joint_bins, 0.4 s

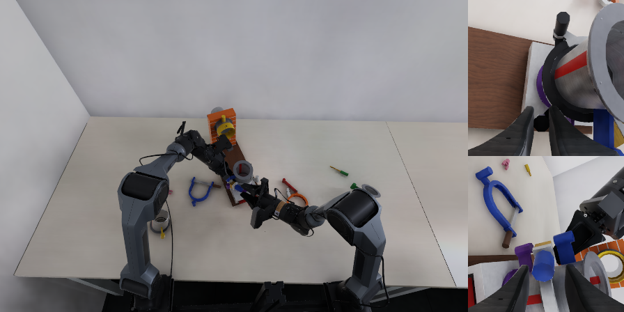R joints 30 112 -32 -19 -65 -62, 304 17 107, 56 80 -21, 43 -7 90, 30. L joints -18 118 -84 -37 56 65, 390 79 95, 3 -53 -85, -86 -44 25, 12. Camera -117 41 929, 57 2 -82, 3 -100 0

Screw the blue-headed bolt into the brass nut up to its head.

126 128 127 124 129 6 78 128 128 128 128 128 128 0
